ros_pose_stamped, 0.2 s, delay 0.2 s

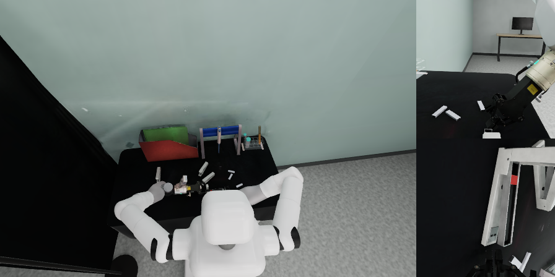R 377 -80 26, 65 18 -74, 71 21 67, 4. L 378 48 90, 7 -98 -18, -100 -7 0, 32. Camera -119 52 1247, 62 -3 -79, -7 -100 -2
right_pose: {position: {x: 0.3768, y: -0.0801, z: 0.0261}, orientation: {x: 0.560, y: 0.746, z: 0.285, w: 0.221}}
right_gripper: {position: 0.0036}
left_pose: {position: {x: 0.3778, y: 0.0482, z: 0.0900}, orientation: {x: 0.562, y: -0.522, z: 0.469, w: 0.438}}
left_gripper: {position: 0.0316}

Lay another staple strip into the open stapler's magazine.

right_pose: {position: {x: 0.4109, y: -0.0957, z: 0.0440}, orientation: {x: 0.493, y: 0.826, z: 0.215, w: 0.169}}
right_gripper: {position: 0.0220}
left_pose: {position: {x: 0.3786, y: 0.0490, z: 0.0895}, orientation: {x: 0.563, y: -0.522, z: 0.469, w: 0.437}}
left_gripper: {position: 0.0318}
